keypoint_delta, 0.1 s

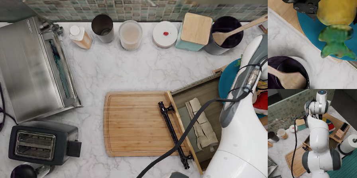R 442 841 117, 1 100 0, -50 0 -86, 57. Camera 1070, -1 100 5, 100 1 0

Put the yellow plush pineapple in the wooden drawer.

R470497441493498473526502547
